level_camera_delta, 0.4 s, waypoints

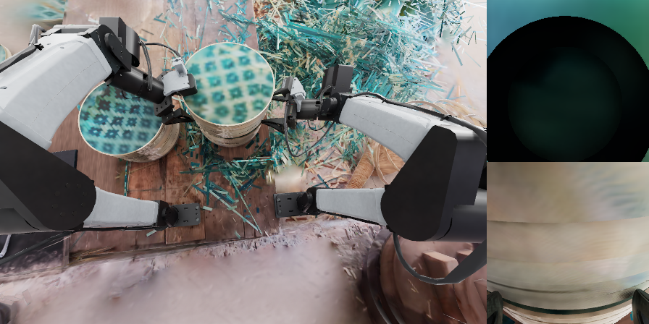R 98 451 250, -90 39 21, 23 2 97, 87. L -152 449 253, 53 84 9, 22 -4 -97, 87. Camera 569, 4 98 18, 100 -4 0

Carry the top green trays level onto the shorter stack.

R485490490505491513499 L530487501507506488499
